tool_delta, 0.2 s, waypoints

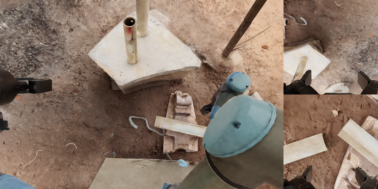R 340 948 315, 0 100 0, -90 0 -43, 83. L -283 474 231, 1 87 50, -100 -1 3, 88. Camera 907, 0 92 38, 100 0 0

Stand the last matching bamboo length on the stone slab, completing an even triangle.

R497441490500500543499
